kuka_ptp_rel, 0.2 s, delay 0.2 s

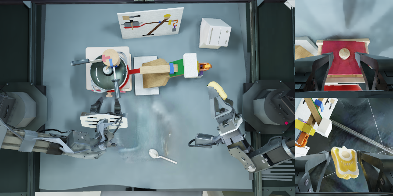R joints 38 -9 50 -81 98 16, 49 -186 258, 89 46 -4, -17 41 90, 48. L joints -19 15 28 41 68 49, 29 130 64, 64 -1 -76, 3 100 1, 41. Camera 0 2 848, 5 -1 -100, -1 -100 1

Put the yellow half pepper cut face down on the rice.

R: PTP_REL {A1 -1.80, A2 2.90, A3 -1.26, A4 -0.60, A5 1.35, A6 -5.92}
R: GRIP(4.9)
L: GRIP(41.8)
